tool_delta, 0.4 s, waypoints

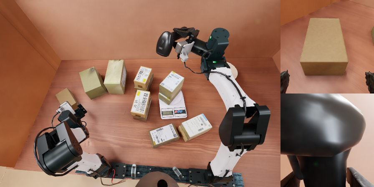R 108 430 529, -80 -7 60, 22 -96 18, 55. L -478 732 334, -56 37 74, 80 0 60, 91. Camera 822, -8 86 50, 100 9 0

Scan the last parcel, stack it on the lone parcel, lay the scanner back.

R500500500500500500461 L523494591503504498501
